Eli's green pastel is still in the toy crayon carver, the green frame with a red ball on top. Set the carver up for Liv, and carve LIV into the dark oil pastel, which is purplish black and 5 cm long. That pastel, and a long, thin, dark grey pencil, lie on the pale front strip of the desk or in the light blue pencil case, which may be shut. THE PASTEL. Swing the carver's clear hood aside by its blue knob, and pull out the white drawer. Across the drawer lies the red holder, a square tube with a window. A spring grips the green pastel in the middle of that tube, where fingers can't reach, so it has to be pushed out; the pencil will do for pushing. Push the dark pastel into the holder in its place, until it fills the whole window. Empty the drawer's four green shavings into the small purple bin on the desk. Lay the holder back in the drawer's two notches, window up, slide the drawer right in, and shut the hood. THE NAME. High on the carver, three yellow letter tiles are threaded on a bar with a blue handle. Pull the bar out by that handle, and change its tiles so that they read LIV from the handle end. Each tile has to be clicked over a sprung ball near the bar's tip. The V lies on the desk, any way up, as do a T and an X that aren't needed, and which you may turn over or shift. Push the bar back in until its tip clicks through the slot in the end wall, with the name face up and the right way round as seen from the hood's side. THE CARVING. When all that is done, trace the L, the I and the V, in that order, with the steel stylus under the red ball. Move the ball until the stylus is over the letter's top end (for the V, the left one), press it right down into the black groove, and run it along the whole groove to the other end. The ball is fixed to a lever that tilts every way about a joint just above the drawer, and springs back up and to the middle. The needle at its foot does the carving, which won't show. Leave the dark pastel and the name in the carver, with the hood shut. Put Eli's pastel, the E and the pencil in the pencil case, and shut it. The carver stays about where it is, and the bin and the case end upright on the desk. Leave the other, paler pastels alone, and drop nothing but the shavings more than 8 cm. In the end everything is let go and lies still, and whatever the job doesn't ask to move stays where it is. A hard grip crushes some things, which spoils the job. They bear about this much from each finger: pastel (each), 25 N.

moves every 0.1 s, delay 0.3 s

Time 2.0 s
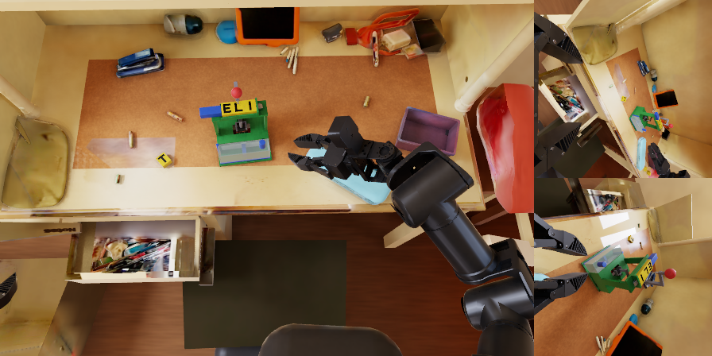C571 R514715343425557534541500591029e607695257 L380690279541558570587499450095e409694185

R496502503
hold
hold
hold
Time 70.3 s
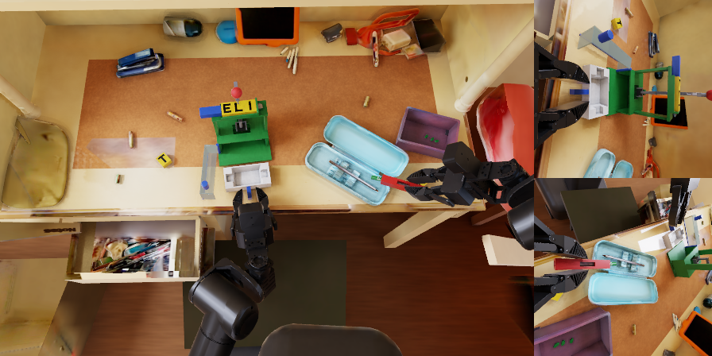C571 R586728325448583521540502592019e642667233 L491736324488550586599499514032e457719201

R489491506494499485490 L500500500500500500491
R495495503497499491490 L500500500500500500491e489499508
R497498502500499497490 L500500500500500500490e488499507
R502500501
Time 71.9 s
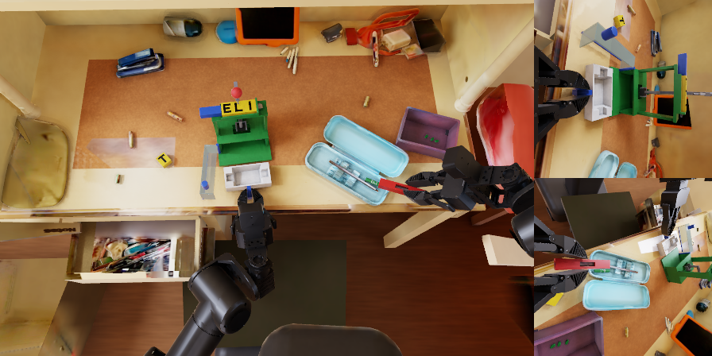C571 R583722320443579523538500593019e645664227 L491738324489550586599500513010e445718207

R504506497500501503490
R501499502
hold
hold
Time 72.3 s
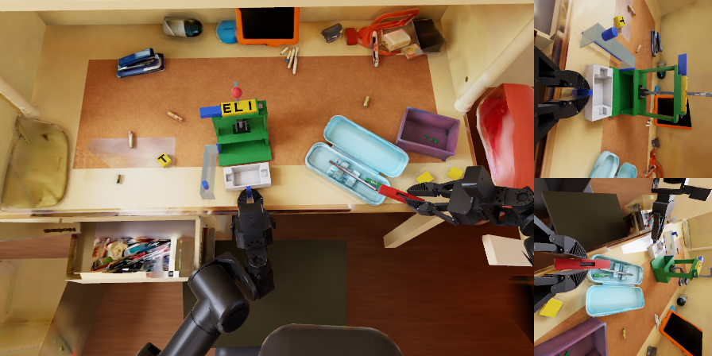C571 R584725317431567528539501592019e646664218 L491738324489550586599500513010e442718209

hold
hold
hold
hold
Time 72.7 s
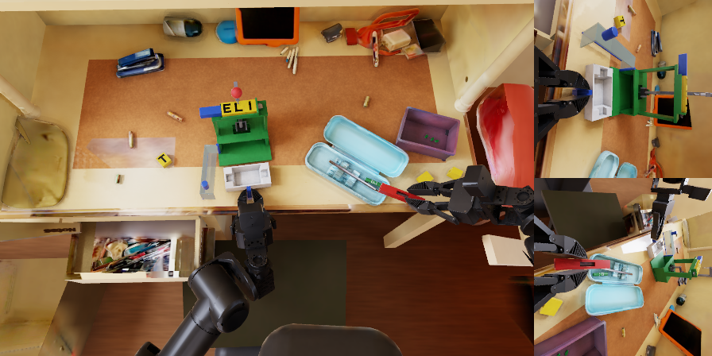C571 R584725317431567528539501592019e645665219 L491738324489550586599500513010e442718209

R489500502499499500490
R477500504499497501490
R457498509499493501490
R444498511499490501490
R434494514499489502490
R433495515499489502490
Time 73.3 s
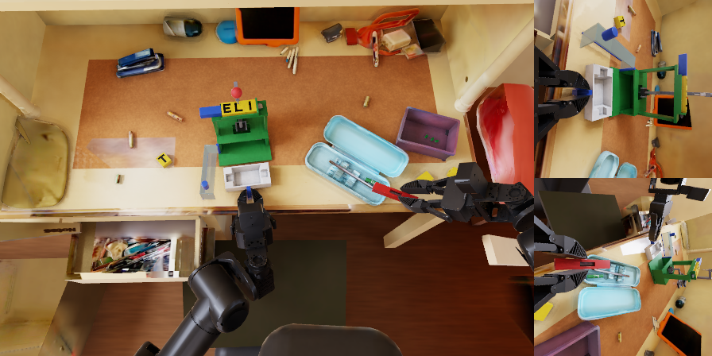C571 R578725318430567525536502593019e644668223 L491738324489550586599500513010e442718209

R433496515499489502490
R435497514498489502490e460527545
R435498514498489502490e456522545
R434497514498489502490
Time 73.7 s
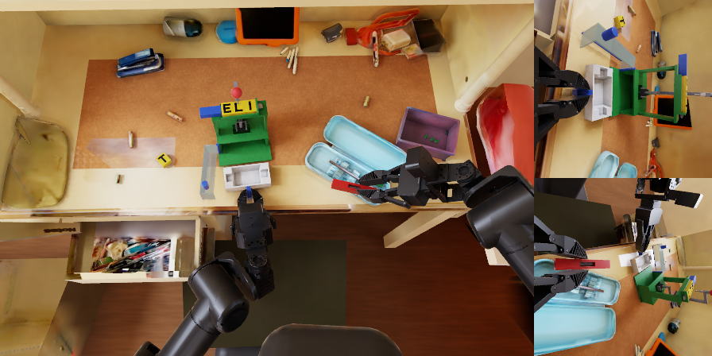C571 R553725323426566513522505598019e633681238 L491738324489550586599500513010e442718209

R437498514498490501490
R436499514498490501490
R437500514498489501490
R437499514498489501490
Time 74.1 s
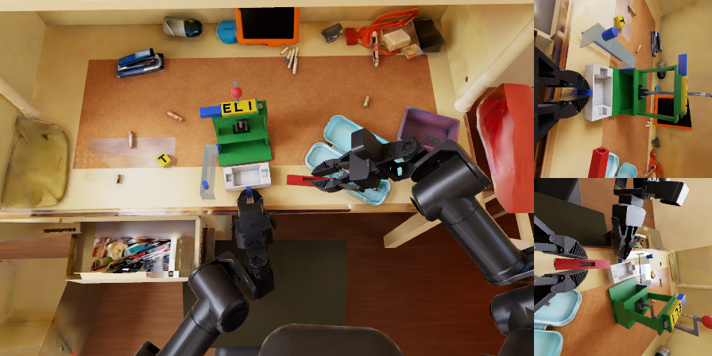C571 R526724328423564499506508599019e616689256 L491738324489550586599500513010e442718209

R448501513498492501490e449494527
R458504510498494501490e456494520
R478514506499497500490
R493520503
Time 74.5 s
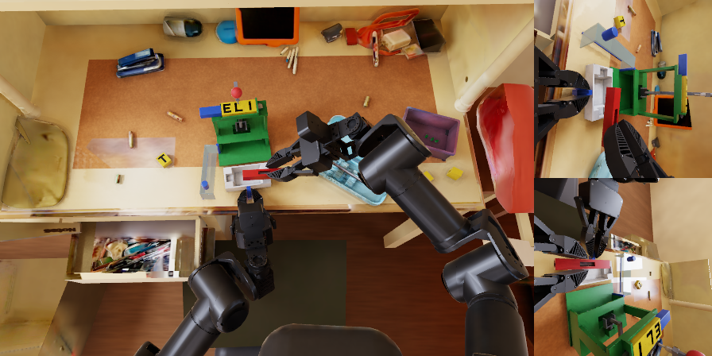C571 R500723332423562485490511599019e596688270 L491738324489550586599500513010e442718209

R501515502
R500507500
hold
hold
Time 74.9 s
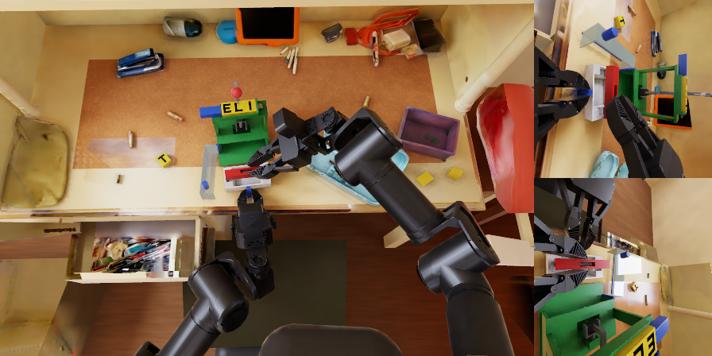C571 R492729334424562481486513598019e586687274 L491738324489550586599500513010e442718209

hold
R500503502
R500505502499501500490
R500506501
R500506500
R502504501
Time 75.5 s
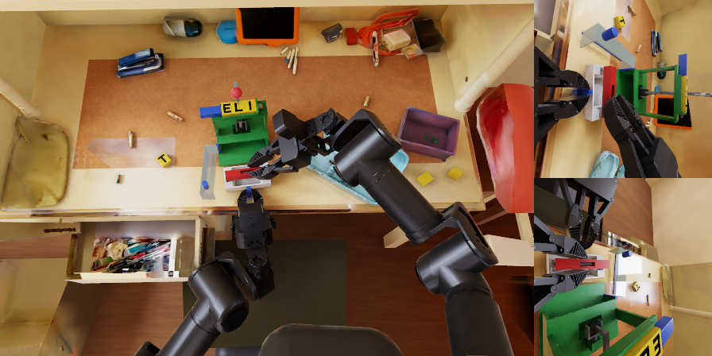C571 R492730335423562481486513598019e585688274 L491738324489550586599500513010e442718209

R503503503
R503501502e503494504
R502500501e503494503
R502504501
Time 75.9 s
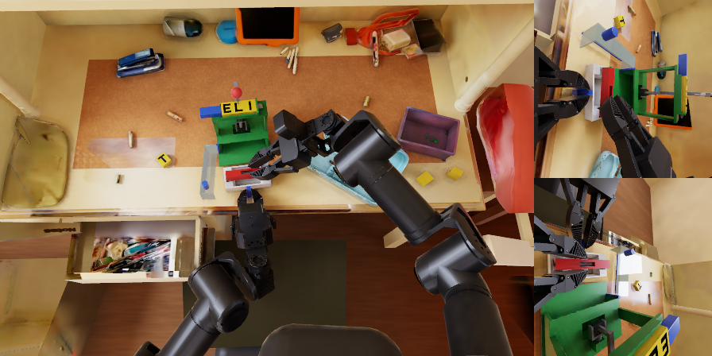C571 R492731335423561481487513598019e585688274 L491738324489550586599500513010e442718209

R501507500
R501507500503500498490
R500506499505501497490
R500505499506501496490
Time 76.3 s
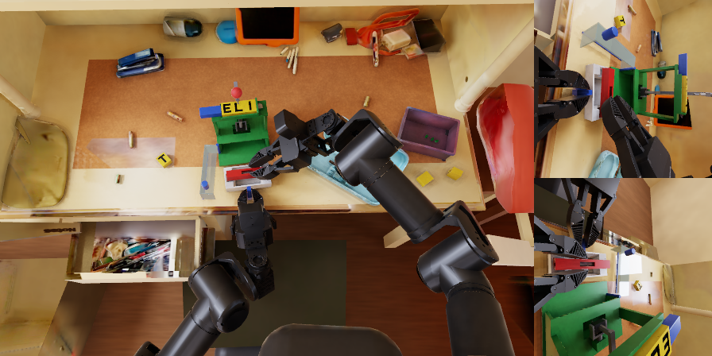C571 R493732335423561481486513598019e585687274 L491738324489550586599500513010e442718209

R500505499506501496490
R500503499504500498490
R501502500
hold
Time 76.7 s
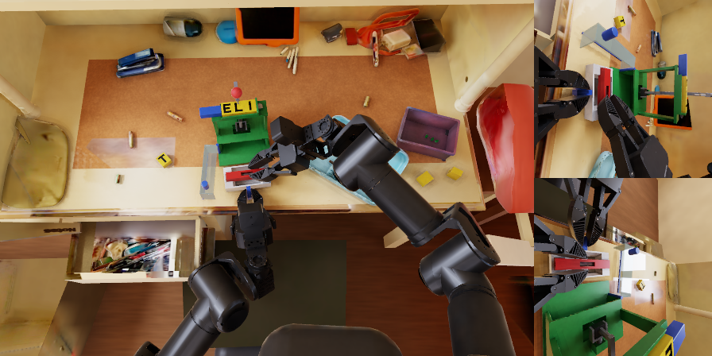C571 R492734335425565486487507599019e586688273 L491738324489550586599500513010e442718209

hold
hold
hold
hold
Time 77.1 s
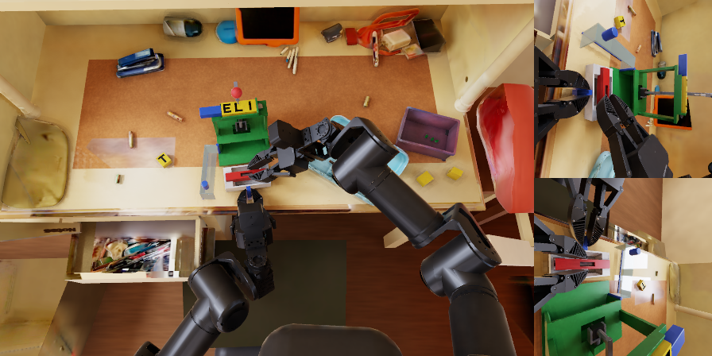C571 R492734335426566488487504599019e587688273 L490738324489550586599500513010e442718209

hold
R501501500500501500514
R501501500500501500508
R501500500500500500506
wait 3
R506488500
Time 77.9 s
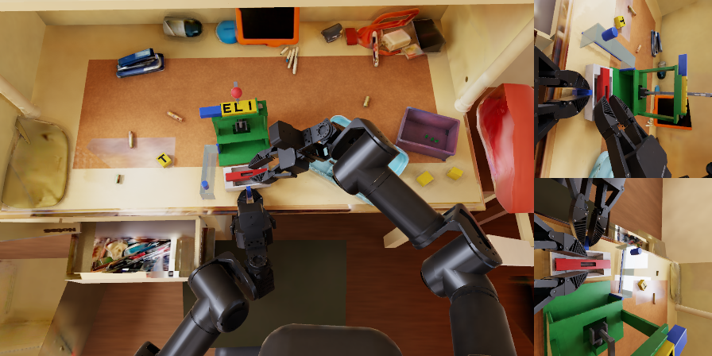C571 R492734335426566488488504599025e588688273 L490738324489550586599500513010e442718209

R512477501
R524462499
R532453493
R529459493 Le493498506
R520469493 Le492498507
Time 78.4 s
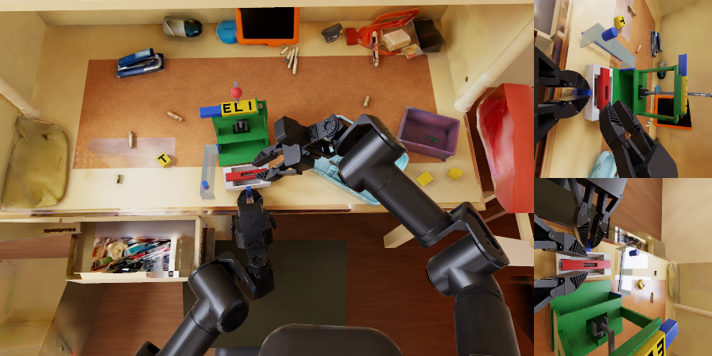C571 R496729335426566488488505599025e591687273 L490738324489550586599500513010e441718210

R509485495
R503494499
hold
R499500498
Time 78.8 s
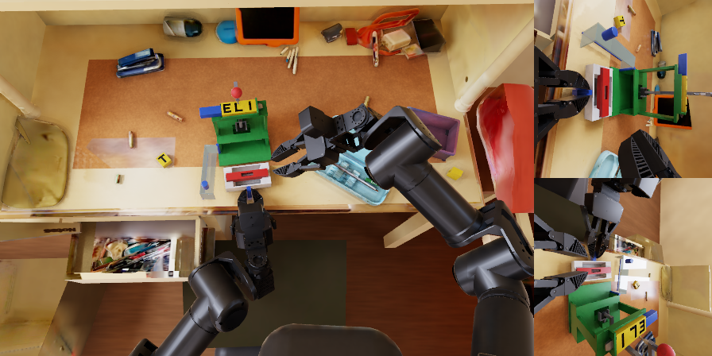C571 R506715333426566488488504599025e601683272 L491738324489550586599500513010e440717211

R499500498 L500494500
L500489500
L500486501
L500486502
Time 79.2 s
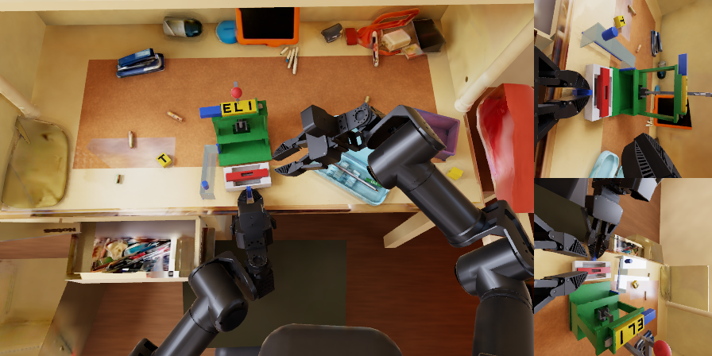C571 R507714333426566488488504599025e602683271 L491738324489551586599500513010e440717211

L500491501
L500495501
L499499508
L498499515
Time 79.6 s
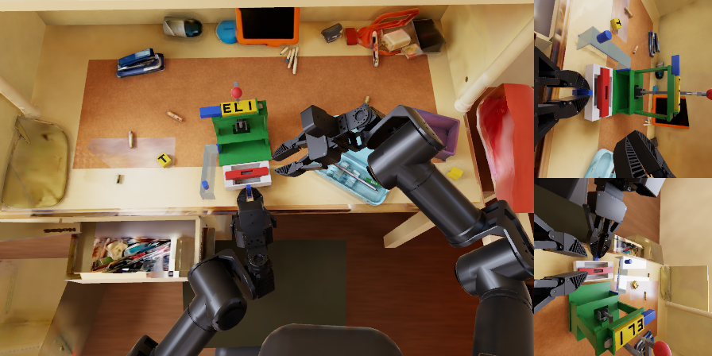C571 R507714332426566488488504599025e602683271 L491734324489551586599500513010e440717212

L498500520e498498518
L498502522e497498519
L497503521
L498503519
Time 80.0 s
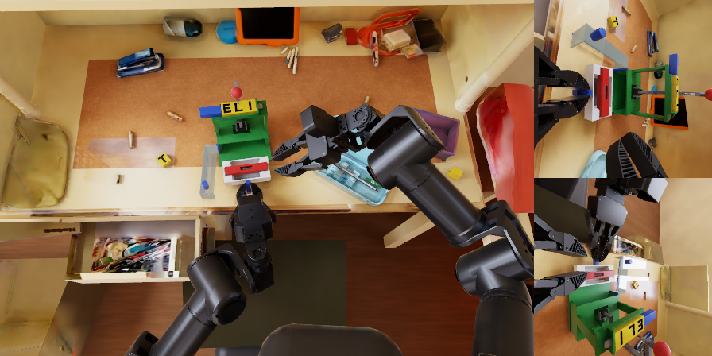C571 R507714332426566488488504599025e602683271 L490734327489551585599500513010e441717215

L499501511
L499499504
hold
hold
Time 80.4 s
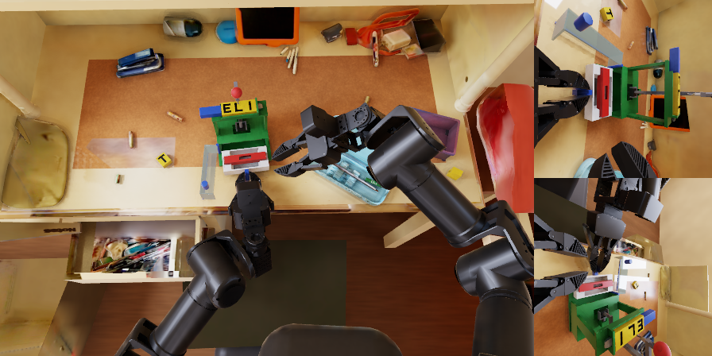C571 R507714332426566488488504599025e602683271 L489735335489551586599500513010e441717221

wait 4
L500500503
L500502504
L499502508
L499501511
L498500517e497497515
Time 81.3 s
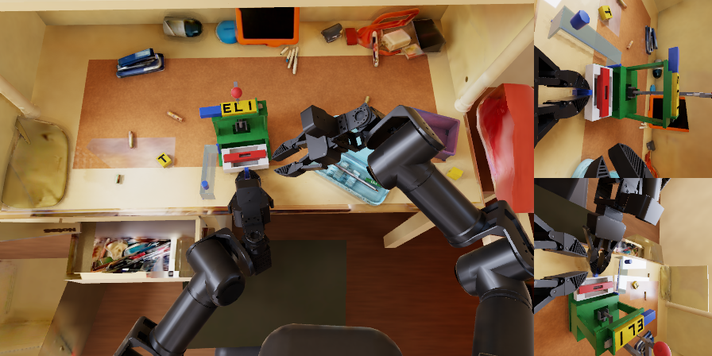C571 R507714332426566488488504599025e602683271 L489735336489550586599500513010e441717222

L498501521e497496518
L497501524
L497501524
L498501519
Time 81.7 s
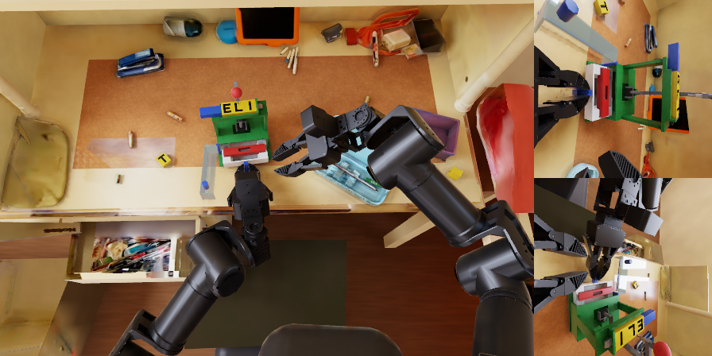C571 R507714332426566488488504599025e602683271 L488735342489550586599500513010e441716226

L498501514
L499501511
L499501510
L500501505e495497506
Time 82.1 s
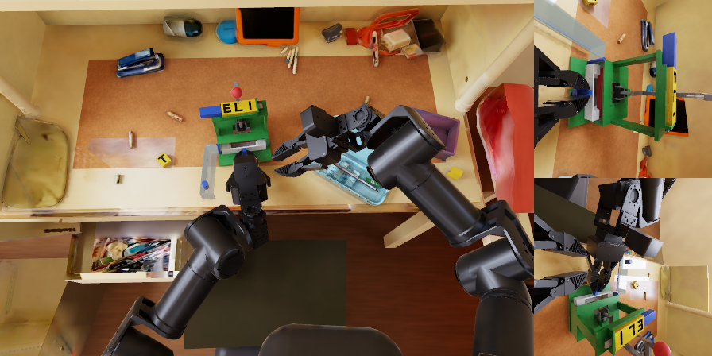C571 R507714332426566488488504599025e602683271 L487735350489550586599500513010e441715232

Le494497504
hold
hold
hold
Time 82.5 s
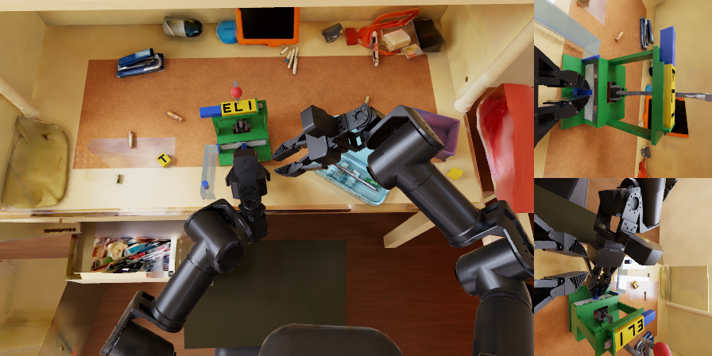C571 R507714332426566488488504599025e602683271 L487735352489550586599500513010e441714235

L499501501500501500514
L499501501500501500514
L499501500500500500512
L500501499500500500506
hold
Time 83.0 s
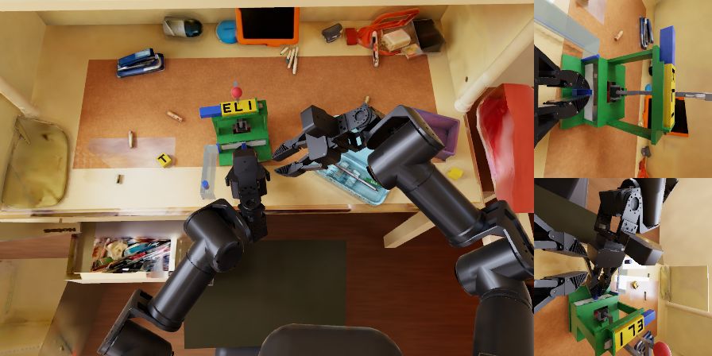C571 R507714332426566488488504599025e602683271 L487735352490550586599499512018e440714235

hold
hold
hold
L502493489
